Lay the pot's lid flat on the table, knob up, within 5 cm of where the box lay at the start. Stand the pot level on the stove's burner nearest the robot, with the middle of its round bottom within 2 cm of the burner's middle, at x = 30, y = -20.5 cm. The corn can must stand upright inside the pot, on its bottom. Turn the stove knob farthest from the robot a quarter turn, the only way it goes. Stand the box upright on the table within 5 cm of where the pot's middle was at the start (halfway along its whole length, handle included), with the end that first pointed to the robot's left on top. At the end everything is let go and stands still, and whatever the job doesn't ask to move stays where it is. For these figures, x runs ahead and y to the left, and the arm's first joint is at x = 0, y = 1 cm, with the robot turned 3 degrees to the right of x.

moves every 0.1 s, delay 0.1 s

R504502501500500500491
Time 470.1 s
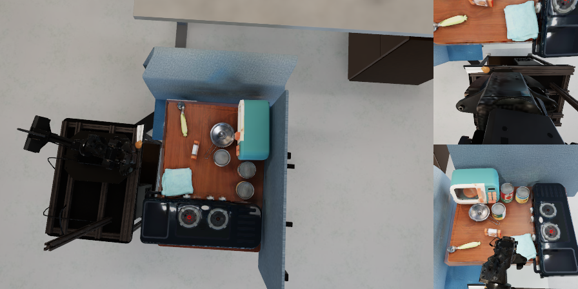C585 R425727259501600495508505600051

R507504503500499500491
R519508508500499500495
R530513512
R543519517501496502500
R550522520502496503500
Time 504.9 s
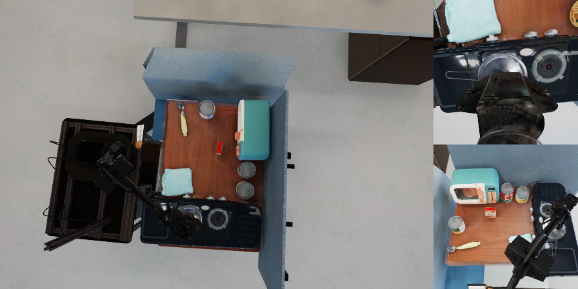C585 R469758205501600502401500514038

R498506499
R498499499
R499496500
R499496500
R499496500
R499497500
R499497500
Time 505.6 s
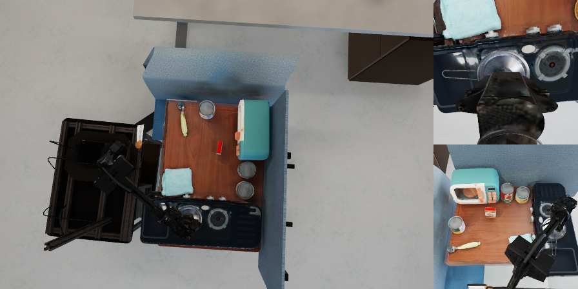C585 R469760205501600501401501514038

R499498500
hold
R500504500
R499510501
R499512501
R500511501
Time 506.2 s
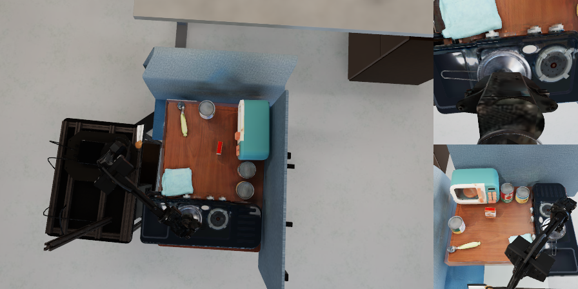C585 R469761205501600501401501514038

R501510500
R500510500
R500507501
R500504501
R500503500501500500469
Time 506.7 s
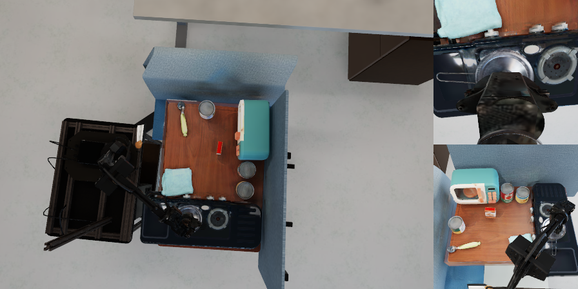C585 R468764204501600500401501514038

R500502500501500500469
R501502501500500500482
R501502501500500500492
R500502500501500500492
R501502501501500500492
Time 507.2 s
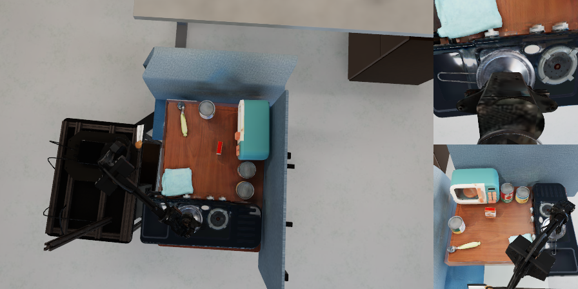C585 R468765204501600500401501514017

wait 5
R500492500
R500483500
R500478505
R501474508
R503483524
R505489538
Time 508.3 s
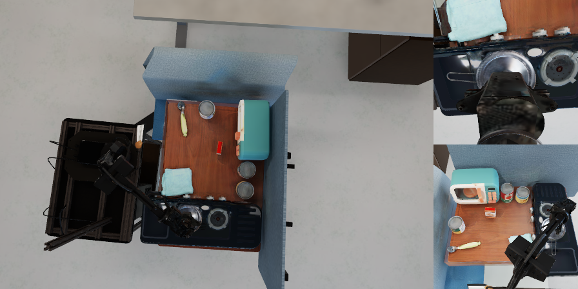C585 R467760207499600503401499515017

R507495556
R508499565498497499490
R507498569498497499490
R508498570499497498490
R507499568499496498490
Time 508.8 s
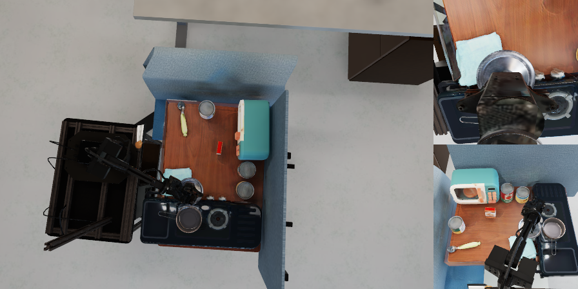C585 R469762234498600503401498516017

R506499569499496498490
R506501565499496498490
R505502561499496498490
R504512546499497499490
R502522534499496499490
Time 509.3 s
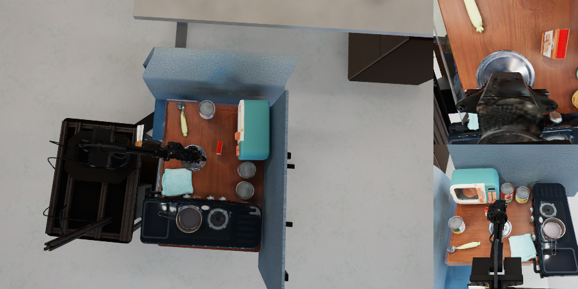C585 R472765265500600502401499516017

R500533517
R498542507
R498534502
R497525502
R499515502
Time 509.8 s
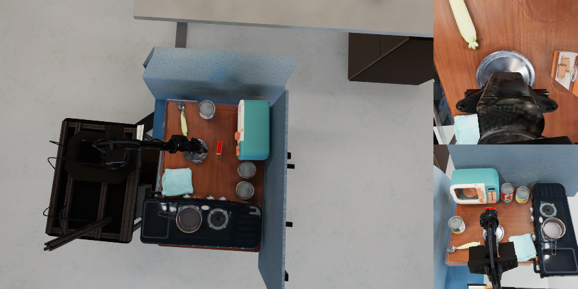C585 R473781270500600501401500513017

R500511502
R500504502
R501500502
R501501502
R501501502
R500501502
R501500502
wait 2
R500499502500500500517
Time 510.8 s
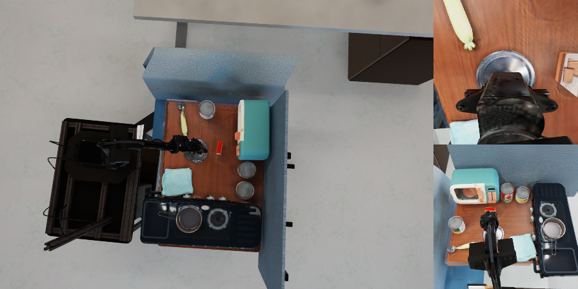C585 R473784271500600501401500513017

R500497501500500499517
R499498501500500500512
R500497500
R500497499
R500497499
